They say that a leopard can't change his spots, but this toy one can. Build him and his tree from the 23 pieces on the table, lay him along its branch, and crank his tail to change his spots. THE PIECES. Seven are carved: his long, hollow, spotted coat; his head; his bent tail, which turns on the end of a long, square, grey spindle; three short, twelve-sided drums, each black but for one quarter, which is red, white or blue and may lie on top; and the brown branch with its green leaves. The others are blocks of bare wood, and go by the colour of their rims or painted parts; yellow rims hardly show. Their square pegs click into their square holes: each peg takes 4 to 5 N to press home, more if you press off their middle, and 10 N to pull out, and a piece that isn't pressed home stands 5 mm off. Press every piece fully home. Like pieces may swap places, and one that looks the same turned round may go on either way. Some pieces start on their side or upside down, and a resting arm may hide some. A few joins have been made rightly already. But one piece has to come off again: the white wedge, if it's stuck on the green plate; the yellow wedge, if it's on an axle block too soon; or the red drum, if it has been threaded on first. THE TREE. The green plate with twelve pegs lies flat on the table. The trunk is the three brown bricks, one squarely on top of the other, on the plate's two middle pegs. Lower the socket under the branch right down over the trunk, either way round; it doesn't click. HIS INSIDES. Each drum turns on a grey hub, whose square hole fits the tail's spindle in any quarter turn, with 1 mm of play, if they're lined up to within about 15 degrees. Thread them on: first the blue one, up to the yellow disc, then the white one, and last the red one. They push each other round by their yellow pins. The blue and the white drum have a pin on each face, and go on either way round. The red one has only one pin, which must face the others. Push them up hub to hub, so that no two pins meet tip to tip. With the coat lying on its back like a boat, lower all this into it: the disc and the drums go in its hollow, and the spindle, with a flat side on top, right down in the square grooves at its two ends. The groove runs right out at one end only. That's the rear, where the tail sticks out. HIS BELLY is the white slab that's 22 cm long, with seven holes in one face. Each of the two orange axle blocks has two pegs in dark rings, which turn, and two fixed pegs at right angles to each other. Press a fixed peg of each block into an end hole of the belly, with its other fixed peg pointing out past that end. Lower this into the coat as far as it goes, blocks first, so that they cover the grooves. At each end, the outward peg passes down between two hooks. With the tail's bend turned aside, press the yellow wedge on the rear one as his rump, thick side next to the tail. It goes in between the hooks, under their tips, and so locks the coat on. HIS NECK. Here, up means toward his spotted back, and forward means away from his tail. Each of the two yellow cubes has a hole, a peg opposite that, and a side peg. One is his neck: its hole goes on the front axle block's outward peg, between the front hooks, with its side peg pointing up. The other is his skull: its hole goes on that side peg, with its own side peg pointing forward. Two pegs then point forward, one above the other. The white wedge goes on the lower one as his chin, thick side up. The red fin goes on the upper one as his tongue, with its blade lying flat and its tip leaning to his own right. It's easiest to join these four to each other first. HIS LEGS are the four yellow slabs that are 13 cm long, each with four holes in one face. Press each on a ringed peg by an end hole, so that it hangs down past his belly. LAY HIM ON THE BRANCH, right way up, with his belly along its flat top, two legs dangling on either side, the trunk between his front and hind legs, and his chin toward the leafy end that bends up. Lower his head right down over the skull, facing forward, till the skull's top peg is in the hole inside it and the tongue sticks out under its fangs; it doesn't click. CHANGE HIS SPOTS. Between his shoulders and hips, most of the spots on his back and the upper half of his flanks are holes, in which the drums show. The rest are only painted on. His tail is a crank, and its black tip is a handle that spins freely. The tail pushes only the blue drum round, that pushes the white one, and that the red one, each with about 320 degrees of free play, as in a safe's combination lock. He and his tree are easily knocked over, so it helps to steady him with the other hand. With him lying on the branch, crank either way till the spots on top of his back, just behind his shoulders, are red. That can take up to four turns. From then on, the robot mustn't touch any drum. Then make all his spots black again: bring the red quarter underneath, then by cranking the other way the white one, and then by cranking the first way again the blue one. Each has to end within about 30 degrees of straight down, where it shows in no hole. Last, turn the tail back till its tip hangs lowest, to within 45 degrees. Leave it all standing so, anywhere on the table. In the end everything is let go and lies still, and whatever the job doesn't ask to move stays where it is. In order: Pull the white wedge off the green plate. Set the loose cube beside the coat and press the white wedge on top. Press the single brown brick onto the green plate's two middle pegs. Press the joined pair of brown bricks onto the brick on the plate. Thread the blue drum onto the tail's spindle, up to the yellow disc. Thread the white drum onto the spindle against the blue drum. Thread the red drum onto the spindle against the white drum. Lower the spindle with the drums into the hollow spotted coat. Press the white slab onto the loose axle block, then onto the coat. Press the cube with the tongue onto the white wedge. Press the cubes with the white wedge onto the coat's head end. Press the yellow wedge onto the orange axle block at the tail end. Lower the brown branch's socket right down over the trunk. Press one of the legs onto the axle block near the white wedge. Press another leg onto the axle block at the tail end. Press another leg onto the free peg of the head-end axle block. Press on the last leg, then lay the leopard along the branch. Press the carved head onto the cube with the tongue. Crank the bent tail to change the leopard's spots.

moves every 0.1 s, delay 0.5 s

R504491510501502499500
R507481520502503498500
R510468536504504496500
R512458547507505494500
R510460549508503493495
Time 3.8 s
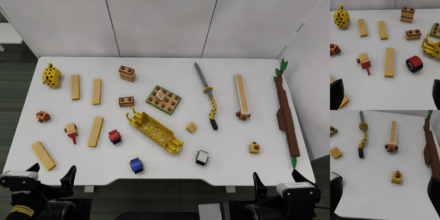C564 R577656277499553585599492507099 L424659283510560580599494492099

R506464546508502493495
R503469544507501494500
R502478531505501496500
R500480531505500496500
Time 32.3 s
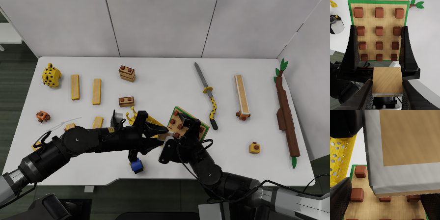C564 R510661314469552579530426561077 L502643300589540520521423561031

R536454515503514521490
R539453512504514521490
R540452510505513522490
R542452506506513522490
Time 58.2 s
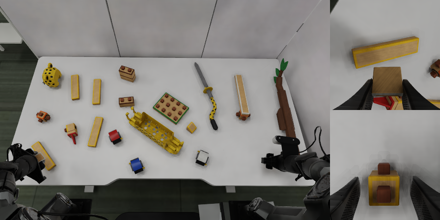C564 R607713296501597525599502488058 L391695296488587547440456567031

R500501499499501500460
R500501499499501500460
R500500499500501500460
R500500500500500500471
R500500500500499500471
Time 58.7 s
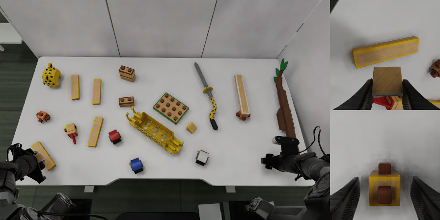C564 R606714296501597525599502488058 L391695296488587547440456567031

R500500500500500500471
hold
hold
hold
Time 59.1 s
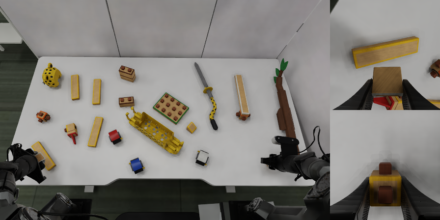C564 R606714296501597524599503487031 L391695296488587547440456567031

hold
R500488500
R500476500
R497463514502496499490
R494456527503491499490
R490461536504488498490
R487468537504487498490
R486473537504487497490
R490481525503491498490
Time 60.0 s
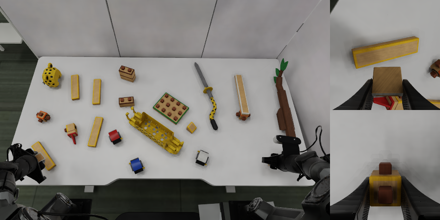C564 R606710297501597525599502487031 L391695296488587547440456567031

R488483524503492498490
R484484527503490499490
R480481533503488499490
R485486524502491499490
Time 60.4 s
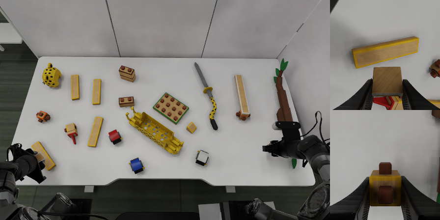C564 R603699308499596528600501501031 L391695296488587547440456567031

R482487523502492499490
R478486524502491499490
R473484528503489499490
R481487521502492500490
